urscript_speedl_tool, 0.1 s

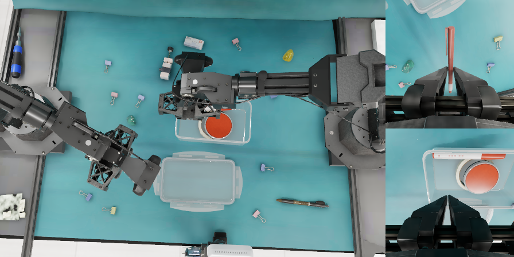R -8 861 248, 1 100 -1, 100 -2 -8, 0. L -190 847 122, -1 100 1, -46 0 -89, 9. Camera 969, 0 97 24, 100 0 0

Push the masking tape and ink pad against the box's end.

speedl(in_tool([0.037, 0.009, 0.112, 0.00, 0.00, 0.00]), a=5) # right
rq_move(255) # right
speedl(in_tool([0.000, 0.000, 0.000, 0.00, 0.00, 0.00]), a=5) # left
rq_move(255) # left
